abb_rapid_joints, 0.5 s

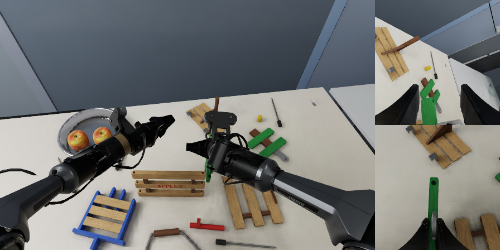R joints 44 101 -73 -39 49 74, 403 -109 168, 66 -3 -76, -14 -99 -9, 3. L joints -14 107 -63 51 -35 -100, 452 23 229, 67 -72 -21, -24 -47 85, 42. Camera 0 7 746, 65 -7 -76, -10 -99 0
T_ROB_R: MoveAbsJ [44.3,100.7,-72.5,-39.3,48.5,73.6], vmax, fine, tool0;
T_ROB_R: g_MoveTo 3.0;
T_ROB_L: MoveAbsJ [-13.9,106.9,-63.2,51.3,-35.2,-100.3], vmax, fine, tool0;
T_ROB_L: g_MoveTo 42.1;

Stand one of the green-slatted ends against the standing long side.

T_ROB_R: MoveAbsJ [47.9,101.6,-72.1,-41.2,52.4,74.7], vmax, fine, tool0;
T_ROB_R: g_MoveTo 0.0;
T_ROB_L: MoveAbsJ [-13.9,106.9,-63.2,50.7,-34.3,-100.0], vmax, fine, tool0;
